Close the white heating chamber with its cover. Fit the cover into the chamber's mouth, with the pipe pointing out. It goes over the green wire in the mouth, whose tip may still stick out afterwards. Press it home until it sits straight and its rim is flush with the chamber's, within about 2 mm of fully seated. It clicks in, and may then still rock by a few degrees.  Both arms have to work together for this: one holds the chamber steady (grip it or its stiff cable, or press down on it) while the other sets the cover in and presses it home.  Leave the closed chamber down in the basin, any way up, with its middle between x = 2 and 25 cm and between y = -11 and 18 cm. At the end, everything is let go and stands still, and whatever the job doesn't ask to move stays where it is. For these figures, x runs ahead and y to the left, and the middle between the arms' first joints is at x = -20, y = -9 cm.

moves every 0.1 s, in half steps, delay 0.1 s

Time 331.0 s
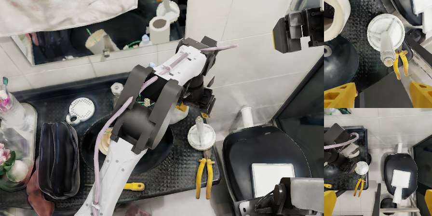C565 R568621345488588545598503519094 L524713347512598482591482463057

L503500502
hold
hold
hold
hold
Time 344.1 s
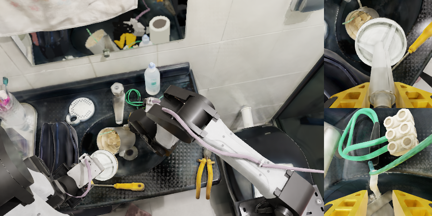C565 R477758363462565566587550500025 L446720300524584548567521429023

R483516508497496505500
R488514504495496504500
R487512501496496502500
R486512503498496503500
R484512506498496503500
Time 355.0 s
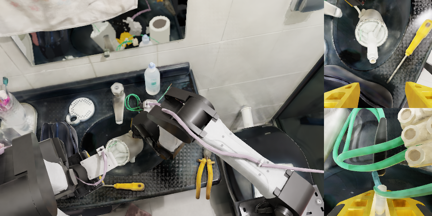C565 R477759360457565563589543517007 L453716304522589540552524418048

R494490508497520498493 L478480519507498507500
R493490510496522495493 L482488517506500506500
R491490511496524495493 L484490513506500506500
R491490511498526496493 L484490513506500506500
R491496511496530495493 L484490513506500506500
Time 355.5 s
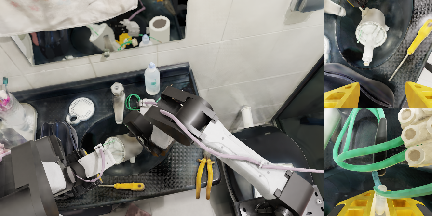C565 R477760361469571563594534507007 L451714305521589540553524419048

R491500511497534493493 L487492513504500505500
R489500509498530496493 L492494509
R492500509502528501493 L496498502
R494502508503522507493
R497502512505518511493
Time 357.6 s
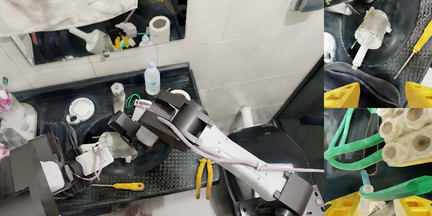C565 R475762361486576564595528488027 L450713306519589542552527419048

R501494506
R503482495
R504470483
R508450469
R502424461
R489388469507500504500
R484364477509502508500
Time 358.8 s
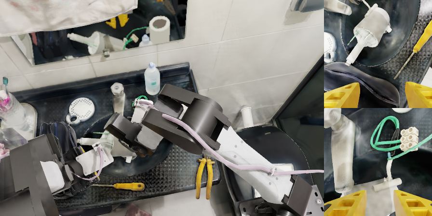C565 R477740350486577563596527489027 L450713306519589542552527419048

R504458498
R506466499
R503466499
R502466501
R499464502
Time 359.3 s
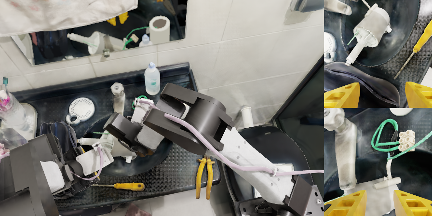C565 R478738349486577563596527489027 L450713306519589542552527419048

R496470502
R498480503
R503494499
R506502499
R504504498
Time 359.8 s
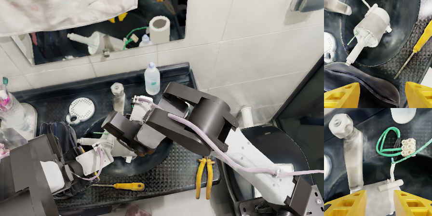C565 R477733349486575565595528489027 L450713306519589542552527419048

hold
hold
hold
hold
hold
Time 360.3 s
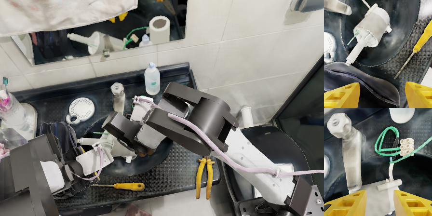C565 R478733349486575565595527489027 L450713306519589542552527419048

hold
hold
hold
hold
hold
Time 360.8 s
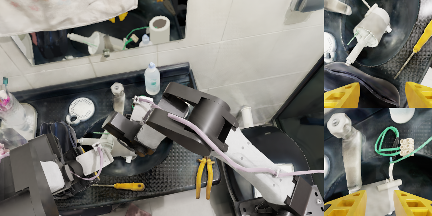C565 R478733349486575565595527489027 L450713306519589542552527419048

hold
hold
hold
hold
hold
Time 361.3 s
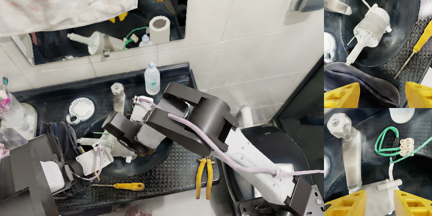C565 R478733349486575565595527489027 L450713306519589542552527419048

done
